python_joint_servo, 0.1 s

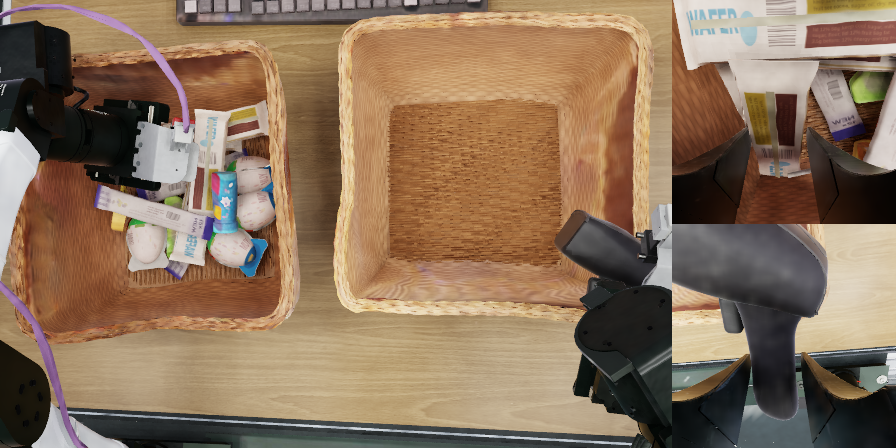R joints 35 72 81 -79 15 37, 206 -192 236, 40 -3 -92, -7 -100 0, 40. L joints 6 119 91 -63 26 106, 403 311 50, 2 -43 -90, -99 13 -9, 44. Camera 286 -11 855, 3 11 -99, 2 -99 -11
right.servo_j([0.610, 1.253, 1.418, -1.375, 0.262, 0.650])
right.gripper.move(0.040)
left.servo_j([0.105, 2.076, 1.595, -1.094, 0.447, 1.844])
left.gripper.move(0.044)

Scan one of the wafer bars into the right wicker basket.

right.gripper.move(0.000)
left.servo_j([0.116, 1.972, 1.701, -1.276, 0.513, 1.730])
left.gripper.move(0.040)
